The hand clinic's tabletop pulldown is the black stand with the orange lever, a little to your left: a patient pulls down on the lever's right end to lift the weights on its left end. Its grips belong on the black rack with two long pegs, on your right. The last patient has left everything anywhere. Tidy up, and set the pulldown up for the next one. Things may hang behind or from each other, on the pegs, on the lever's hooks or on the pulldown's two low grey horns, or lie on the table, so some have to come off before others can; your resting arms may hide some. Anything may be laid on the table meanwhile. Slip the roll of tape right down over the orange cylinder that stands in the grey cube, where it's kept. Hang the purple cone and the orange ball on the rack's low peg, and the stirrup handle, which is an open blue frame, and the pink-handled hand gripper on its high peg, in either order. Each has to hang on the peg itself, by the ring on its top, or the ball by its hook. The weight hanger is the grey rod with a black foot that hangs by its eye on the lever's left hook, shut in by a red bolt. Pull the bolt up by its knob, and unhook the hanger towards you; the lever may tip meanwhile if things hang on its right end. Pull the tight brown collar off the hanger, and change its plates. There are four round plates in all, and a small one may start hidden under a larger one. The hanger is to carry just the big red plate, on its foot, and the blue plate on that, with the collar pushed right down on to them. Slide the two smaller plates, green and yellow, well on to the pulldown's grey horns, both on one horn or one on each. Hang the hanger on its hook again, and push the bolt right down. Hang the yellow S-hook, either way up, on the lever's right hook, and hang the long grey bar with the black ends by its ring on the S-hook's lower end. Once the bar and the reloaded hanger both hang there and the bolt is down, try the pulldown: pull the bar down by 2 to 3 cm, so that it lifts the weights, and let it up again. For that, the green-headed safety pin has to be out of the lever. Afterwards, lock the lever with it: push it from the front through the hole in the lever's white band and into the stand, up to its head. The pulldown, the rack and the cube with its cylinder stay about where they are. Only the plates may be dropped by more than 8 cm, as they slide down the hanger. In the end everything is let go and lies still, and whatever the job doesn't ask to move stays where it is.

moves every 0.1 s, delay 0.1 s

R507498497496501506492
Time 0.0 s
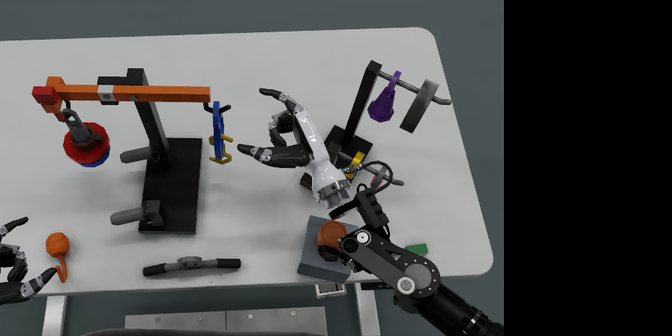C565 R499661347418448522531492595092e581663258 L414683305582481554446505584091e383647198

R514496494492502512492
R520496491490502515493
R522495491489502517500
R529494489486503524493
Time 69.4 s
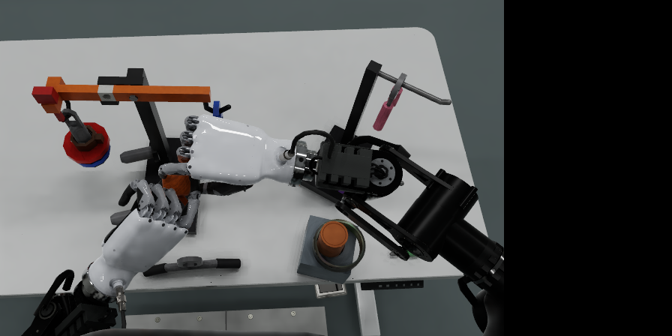C565 R474650317428563471434425504042e582645275 L475652317540525588571430488055e400670225

hold
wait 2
L497497494
L495495489
L494497489
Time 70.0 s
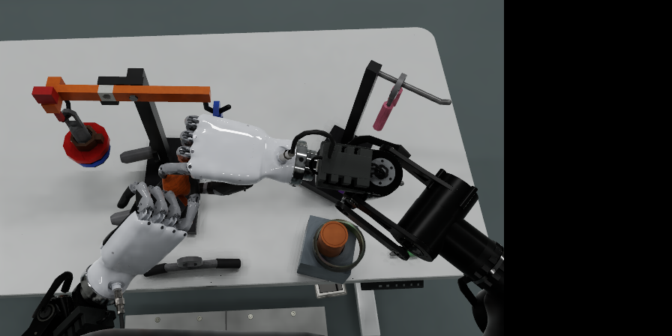C565 R474650317428563471434425504042e582645275 L475651315540524588571430487056e399669224

L494498491
L496499496
L496499497
L496498496
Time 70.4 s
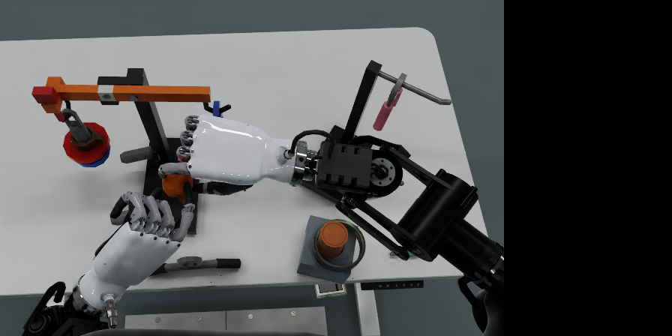C565 R474650317428563471434425504042e582645275 L473650312541525588571430487056e397668220

L496498495
L496498495
L496498496
L496499496
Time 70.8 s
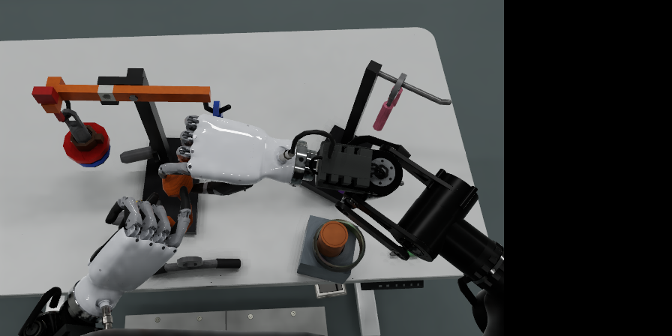C565 R474650317428563471434425504042e582645275 L472650310541525588571430487056e396667219

L497499498
hold
hold
hold
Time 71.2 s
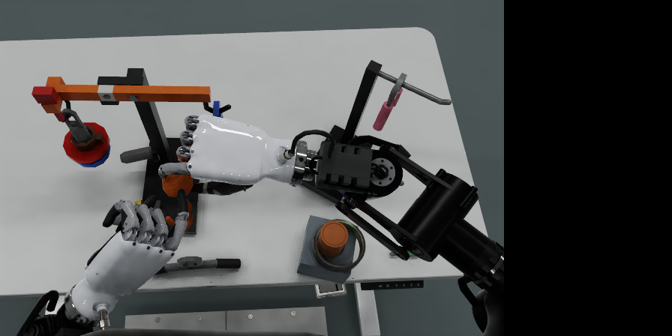C565 R474650317428563471434425504042e583646273 L472649309540525588571430487056e395666218

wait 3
R513504499495504502490 L496500501505499510494
R526508498490507504490 L491499502510498519494
R543514496484512506490 L487499503514498529500
R553516495480516508490 L485500504517499535500
R561521493478519509490 L485500505519500538500
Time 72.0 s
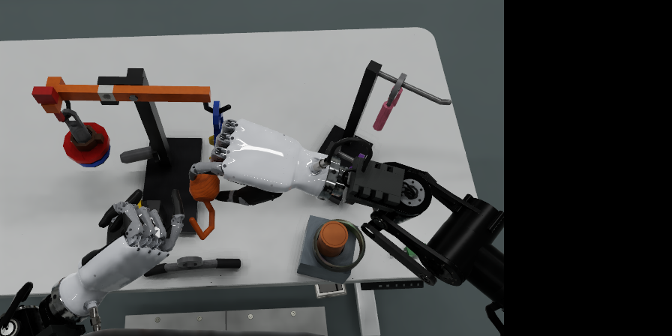C565 R489653315417548471444422529042e592645261 L466650311529519594591464479056e388660220

R564522492478520510490 L486501505519501539500e467463516
R565523492477521511490 L488501506520501538494e469461518
R564523493477522512490 L489501507521502538494
R563525492478522513490 L491501507521503537495
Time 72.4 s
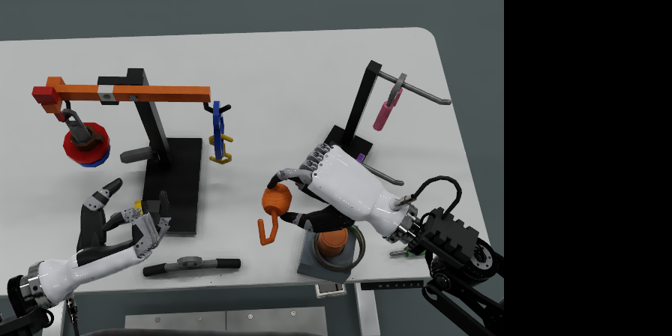C565 R515660312404523487474429566042e603638240 L461652314524504597594522476051e377647226

R562526491478522515490 L493501507522504536500
R560530494478523518490 L495502508523505535500
R558534497478524520490e497509465 L496504508524506535500e490471517
R549538502478522524490e490529463 L497505508525506533500e492473516
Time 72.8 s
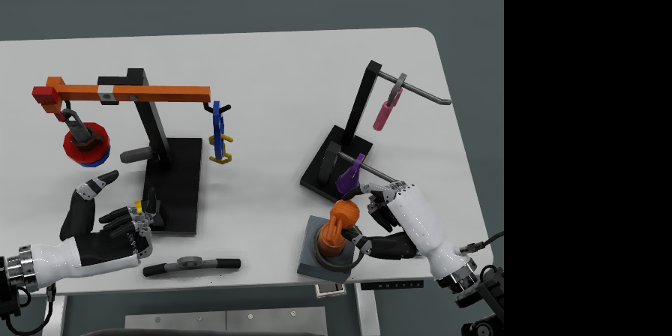C565 R539671310402497517517452586042e605634228 L458654317533486593569571486048e373638232

R542540507478521527490 L497502509528506532500
R528541516477518528490 L500505508528507531494
R517541523476514528490e480541490 L501508507528507530494
R505536528477510526490e480537499 L502510507529506528495
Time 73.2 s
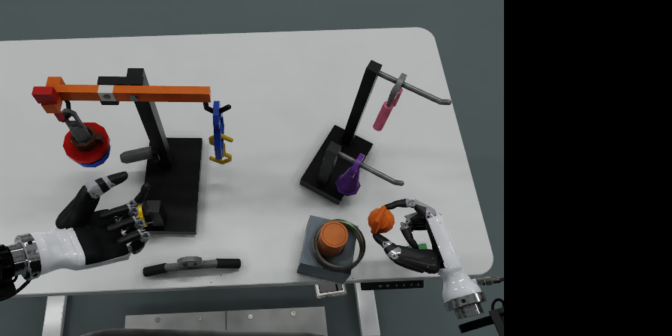C565 R552688316417471547550497586042e600646220 L456657321552469579530594518042e372632237

R501531531478509523490 L503511507530506528500
R496519523485505516490 L506514509530506527500
R495512515490503510490 L508516510530505526500
R497506507495501504490 L511521514530504526495
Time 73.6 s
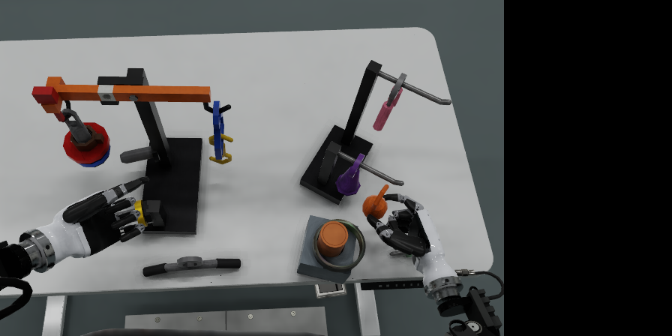C565 R553698325431464563555530578042e595655222 L458662324573463558496581558040e374634241

R497502502 L513524517530503526495
R498501499 L519528525529501527500
L525533532529500528500
L533533539525499527500
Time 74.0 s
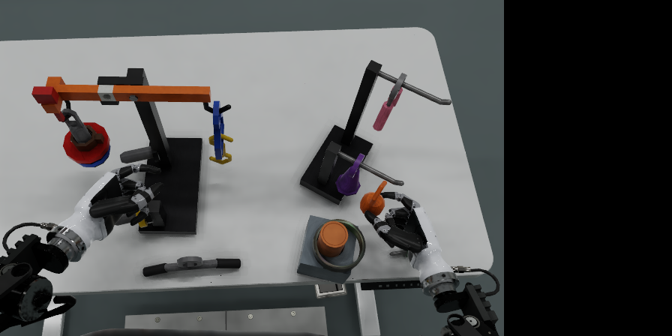C565 R552698326431464563555531578042e595656223 L462673332586473543473548584034e380641249

L537533543520498526500
L536525539515500521500e548525532
L533520533510501517500e544520523
L523518521505500512500
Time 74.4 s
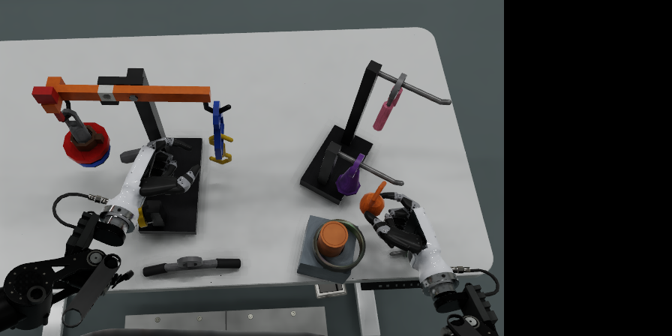C565 R552698326431464563555531578042e595656223 L475686348592495540461509592034e397651263

L517511514504500508500
L509503508502500504500
L505500503e505505499
L501499501e502505496
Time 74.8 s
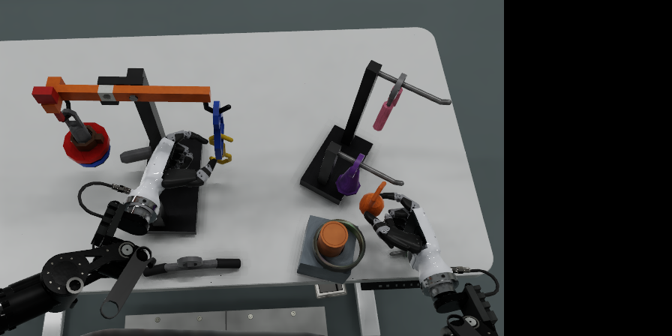C565 R552698326431464563555531578042e595656223 L480688352592501540460503592034e405654266

L501503499
L501502499
hold
hold
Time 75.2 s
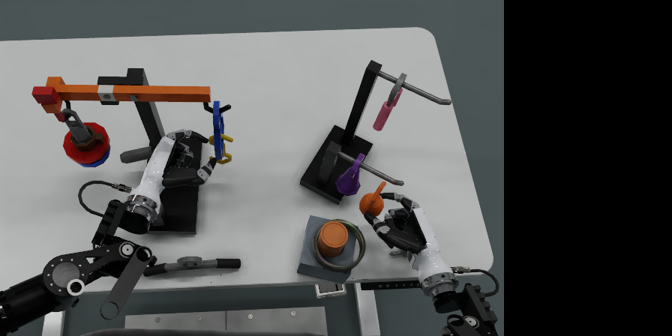C565 R552698326431464563555531578042e595656223 L480689352592501540460503592034e405655266

hold
R502499505502498501490
R504498510503495503490
R508498515502497502490
R509499516
R507499513
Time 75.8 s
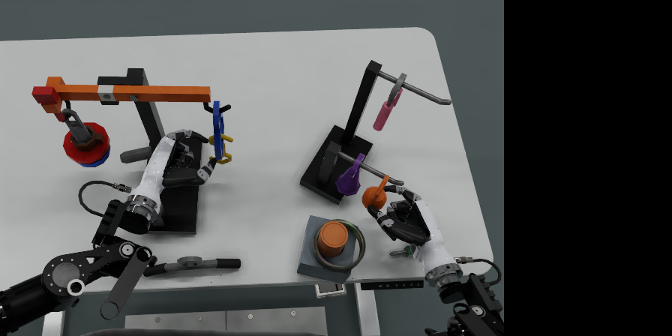C565 R554698330429461559551530581042e594657227 L480689352592501540460503592034e405655266

R505502510
R504504507
R503506505
R503504504
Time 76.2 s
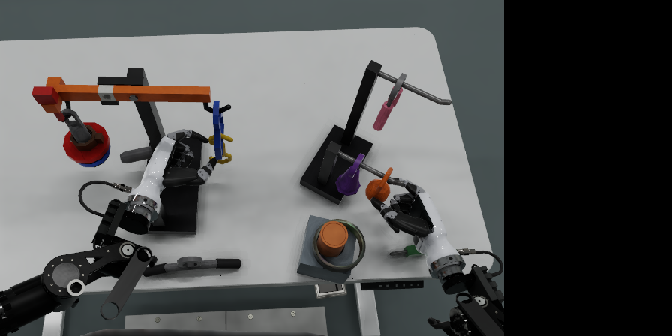C565 R556699333429461559551530581042e594658229 L480689352592501540460503592034e405655266

R502505503
R501506503
R501506502
R500502502500500500528
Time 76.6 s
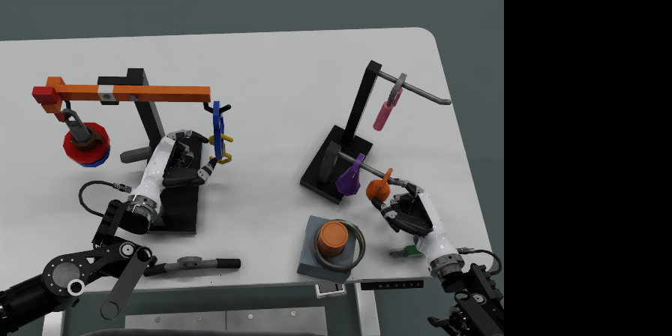C565 R557701334429461559551530581042e593660230 L480689352592501540460503592034e405655266

R500500501500500500528
R500499501500500500523
R500500501500500500506
R501500501
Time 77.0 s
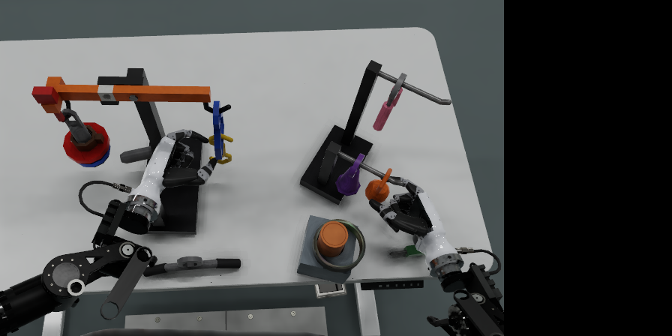C565 R556702334429461559551530581058e592660231 L480689352592501540460503592034e405655266

R501500500
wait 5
L504503502
L508505503
L509505503
L508504503e511512494
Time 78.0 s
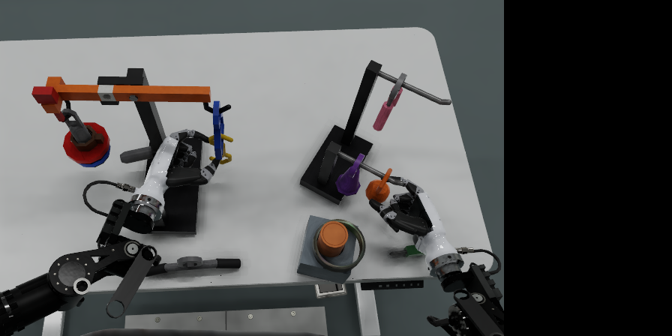C565 R557702334429461559551530581058e592660231 L482691353592501540460503592034e407656266

L505503502e508512492
L504508499
L504506500
L505503502
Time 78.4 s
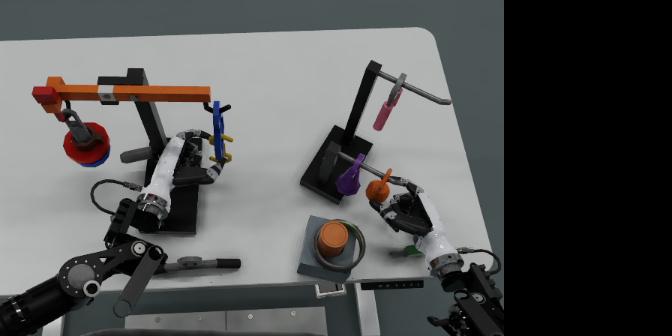C565 R557702334429461559551530581058e592660231 L484691353592501540460503592034e410659264

L505503502e509509495
L504502502e508509493
L502506498498500499468
L501503499499500499468
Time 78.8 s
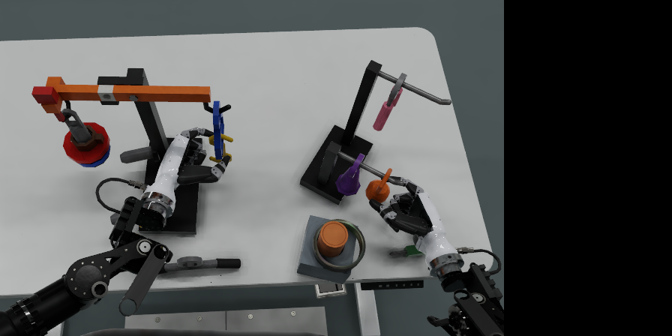C565 R557702334429461559551530581058e592660231 L486692354592501539461503592025e413661263

L499501500500500500490
L499501500500500500490
L499501500500500500490
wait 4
R509499496 L497498500
R518498491 L496495500
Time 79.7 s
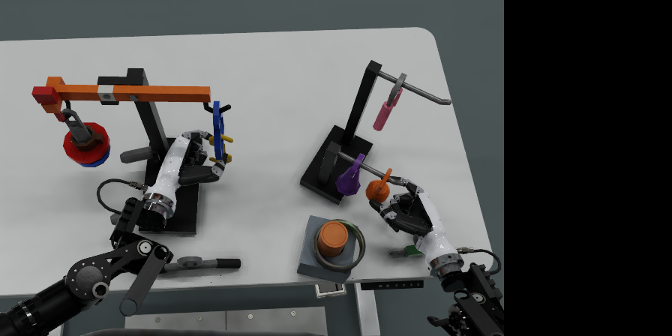C565 R557701333429461559550531581058e594658230 L486692354592500539461503592015e412661263

R523488489502499495500 L493493499
R522477490504498492500 L491492499
R514467494505496489500 L490492499e494504491
R506465497505495488500 L491494499e495506489
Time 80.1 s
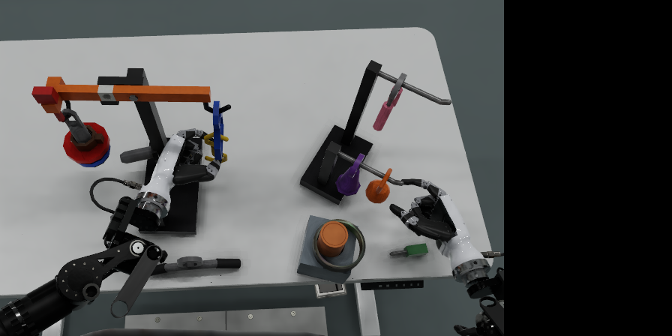C565 R565695330425464556551524583058e597653227 L483689354592500539461503592015e410660262

R502468499505496489500e511479494 L494500496
R498469501505495490500e508481496 L492499496
R494467502506494490500 L489496497
R494470502506494490500 L489497497
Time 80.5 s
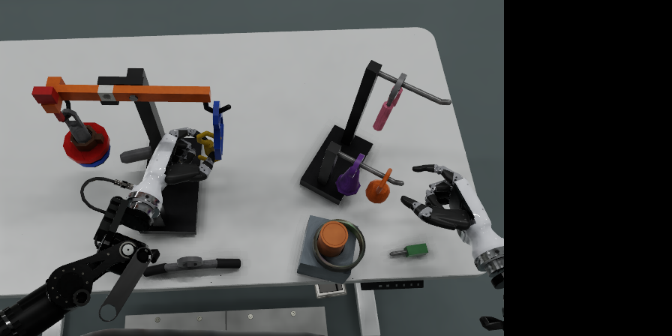C565 R564680330416474547546509588058e603642226 L480688352592500539461503592015e407662259

R488473503505493492500 L491497493e495506487
R481474506505491493500 L492498489e494508483
R478473507505491493500 L494501485
R475478508504491495505 L495499484
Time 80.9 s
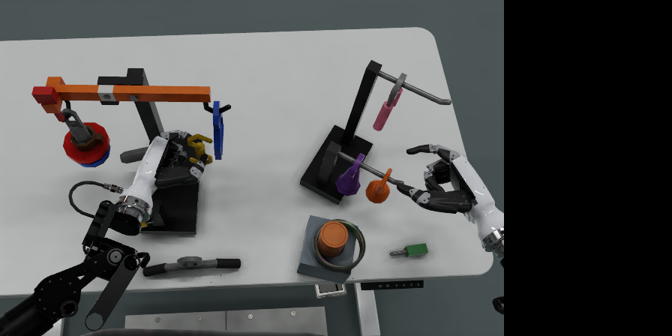C565 R559671331409480537538499593059e605637228 L477686349592500539461503592015e405663255

R470482509504491496505 L496496483
R467484509504491497500 L498497480e496508480
R465488509503492499500 L498497484e500510479
R464491510501493500500 L500501487
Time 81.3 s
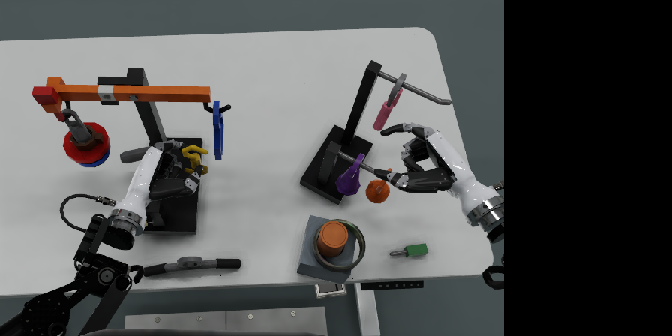C565 R548664335404484524526493596060e604638234 L476684343592501539461502592015e402664250

R463493510501493501500 L501500489
R463493510501494501500 L499499494
R464496510500495501500 L499500498e506507490
R463496510500495501500 Le508508490
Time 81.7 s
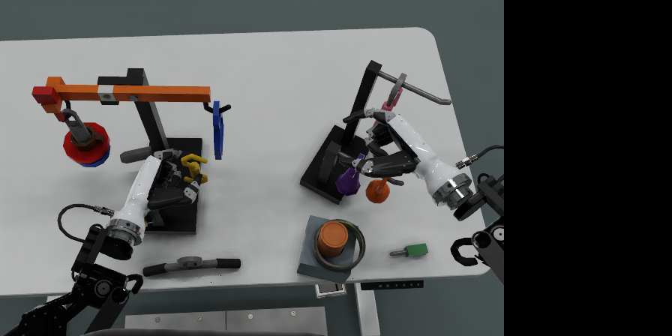C565 R532662339402484515516493598060e601645243 L475684340592501539461502592015e402666246

R477498506500497501500 L502502498
R477498506499497501500 L501501499
R471501509498497500500
R462498510499496501500
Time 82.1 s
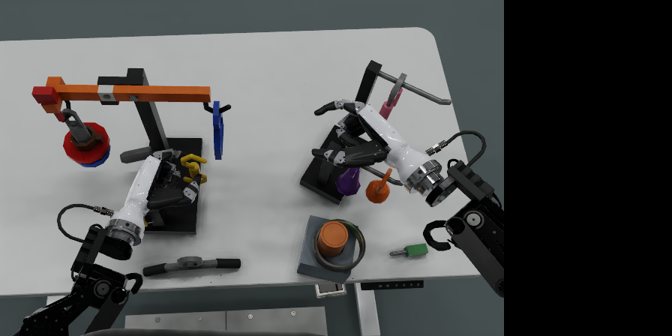C565 R521662343402483511512494599060e596650250 L476685340592501539461503592015e403668243

R477498506 Le505504495
R477499506499498501500 Le506505494
R471501509498498501500 L502502498
R464499509498497502500 L501501499
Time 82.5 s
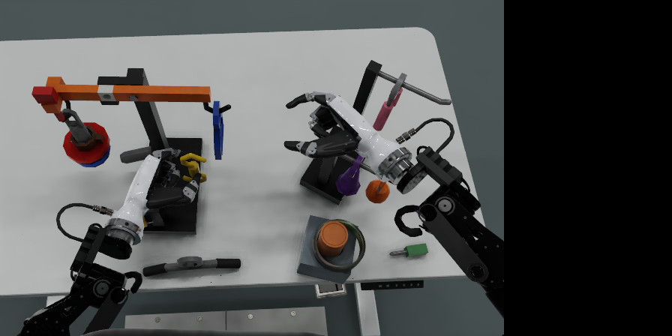C565 R512662346402482508509496600060e592653256 L475684340592501539461503592015e404669242

R477499507
R481499506499498501500
R481501506
R480500505
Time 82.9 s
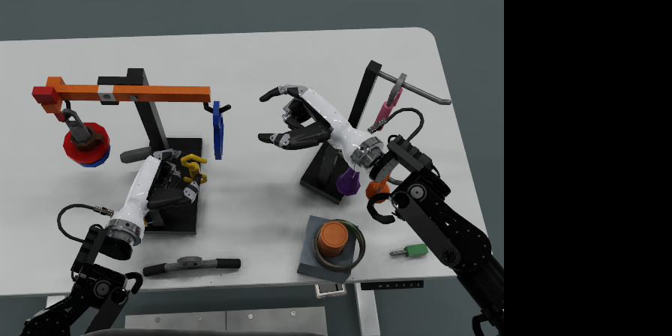C565 R501662349402481505506498600060e585656263 L476685340592500539461503592015e404669242

R484500504499499500500
R487500504
R489500503499499501500
R491500502
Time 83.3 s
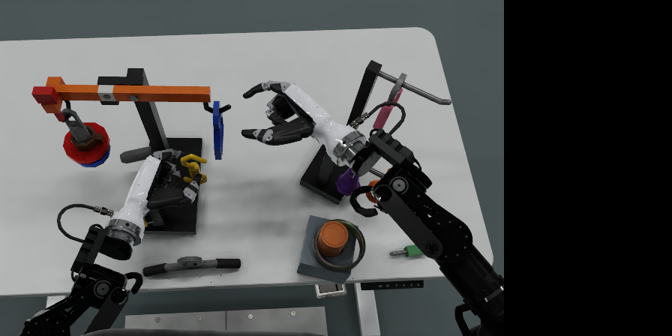C565 R496662350402480505505499600060e582657266 L475685340592501539461503592015e404669242

R493500502
R493500502
R493501502500499500500
R493501502
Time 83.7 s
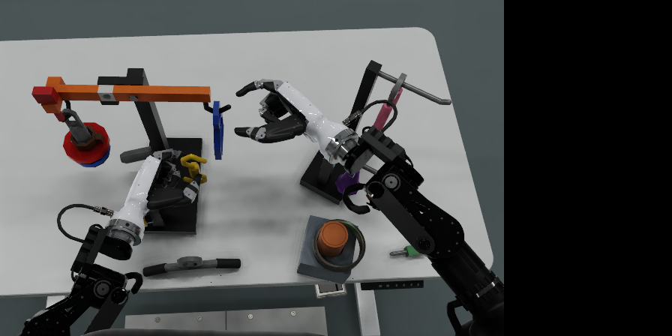C565 R494662351402480504504499600060e580657267 L475685340592501539461503592015e404669242

R494500501
R496500500
hold
hold
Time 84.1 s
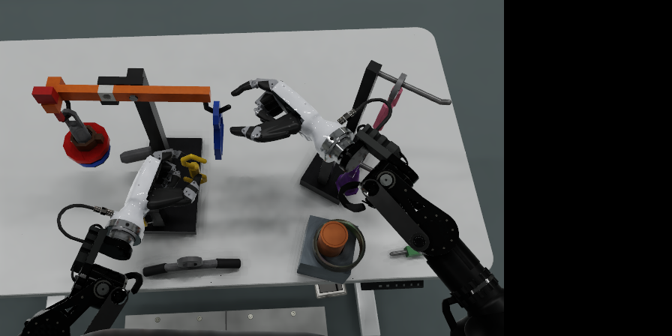C565 R493662351402480503503499600060e579657268 L476685340592500539461503592015e404669242

hold
R494502500
R490503500
R489503499499500500500
R491502500
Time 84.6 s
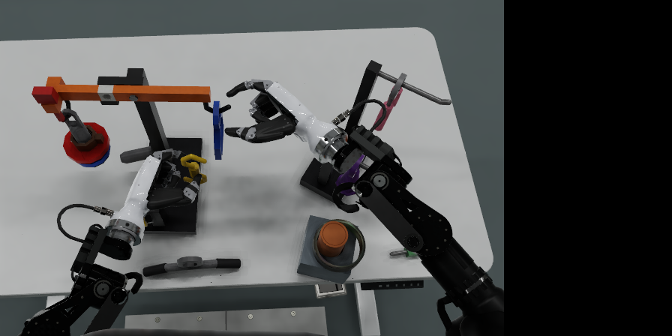C565 R490663351402480503504499600060e577658269 L476685340592500539461503592015e404669242

R494501500
R495501500
R494502500
R492502500
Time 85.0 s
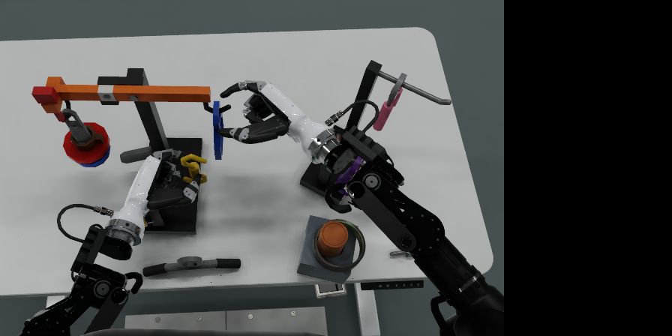C565 R488663351402480504504500600060e576659270 L476685340592500539461503592015e404669242

R493502500
R496501500500501501460
R499501500500501501460
R500501499500500500460
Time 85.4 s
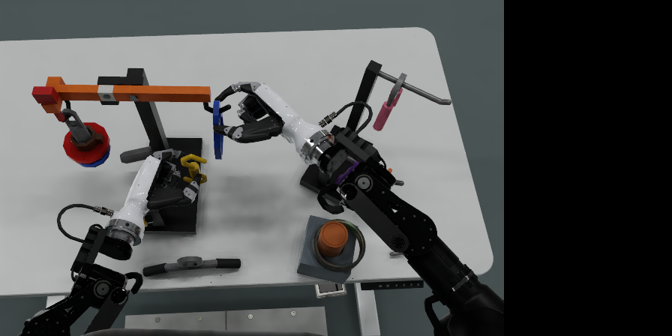C565 R486664352402479504505500600044e574659270 L476685340592500539461503592015e404669242

R500500500500500500462
R500500500500500500462
R500500500500500500462
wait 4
R504493500
R507486499
